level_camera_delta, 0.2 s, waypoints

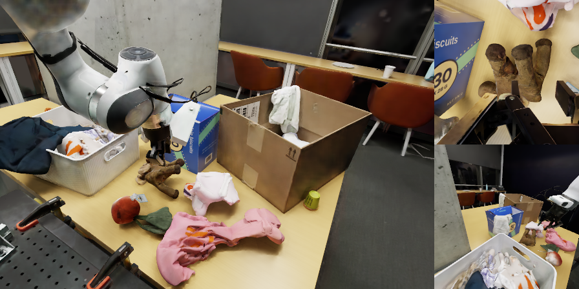R -130 431 613, 5 94 33, -17 34 -93, 47. Camera 612, 4 52 85, 100 -7 0

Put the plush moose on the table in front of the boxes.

R500502502500500500499
